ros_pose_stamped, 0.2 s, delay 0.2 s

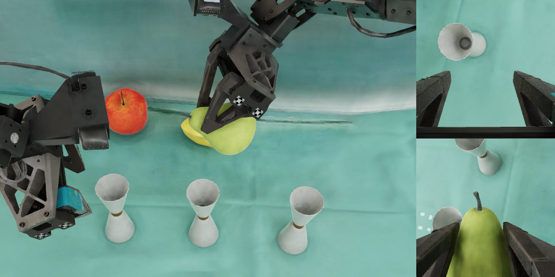R 165 5 195, -34 60 -72, 94 20 -27, 37. L 46 147 195, 26 -37 -89, -95 -29 -15, 55. Camera -295 -19 715, 63 2 -78, 4 -100 0
right_pose: {position: {x: 0.1652, y: 0.0050, z: 0.1955}, orientation: {x: -0.619, y: -0.691, z: -0.118, w: 0.353}}
right_gripper: {position: 0.0373}
left_pose: {position: {x: 0.0461, y: 0.1466, z: 0.1951}, orientation: {x: 0.772, y: -0.592, z: 0.219, w: 0.070}}
left_gripper: {position: 0.0551}

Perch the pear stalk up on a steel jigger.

right_pose: {position: {x: 0.1256, y: 0.0717, z: 0.2162}, orientation: {x: -0.455, y: -0.688, z: -0.168, w: 0.539}}
right_gripper: {position: 0.0000}
left_pose: {position: {x: 0.0805, y: 0.1852, z: 0.2024}, orientation: {x: 0.656, y: -0.703, z: 0.212, w: 0.175}}
left_gripper: {position: 0.0564}
